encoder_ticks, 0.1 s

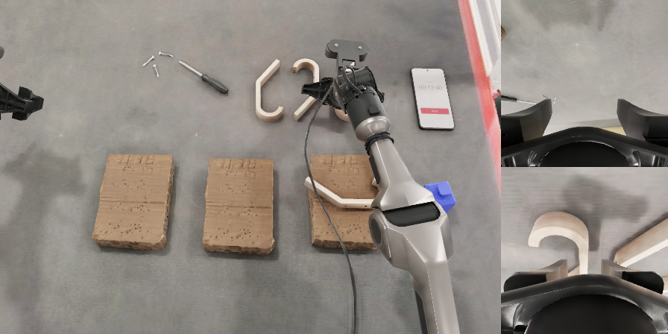R joints 12 157 -145 -13 52 20, 637 -201 36, 52 -4 -85, 5 100 -2, 38. L joints 21 124 -110 -25 57 48, 526 418 162, 55 -18 -81, 30 95 -1, 85. Camera 15 -15 868, 47 0 -88, 1 -100 0
2188,3835,395,1905,2644,2274,38,2287,3464,798,1758,2694,2592,85

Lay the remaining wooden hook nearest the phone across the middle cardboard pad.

2188,3801,400,1897,2611,2278,38,2287,3464,798,1758,2694,2592,86
